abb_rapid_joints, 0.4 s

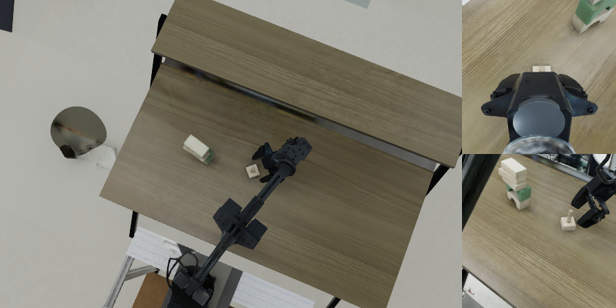R joints -18 38 -12 18 95 -152, 338 -54 47, -38 43 -82, 76 65 0, 51. Camera 125 -51 1330, 17 7 -98, 36 -93 0
MoveAbsJ [-17.8,37.6,-11.9,18.4,95.0,-152.0], vmax, fine, tool0;
g_MoveTo 51.0;

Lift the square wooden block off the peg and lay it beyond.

MoveAbsJ [-17.2,37.6,-9.6,18.3,92.4,-152.9], vmax, fine, tool0;
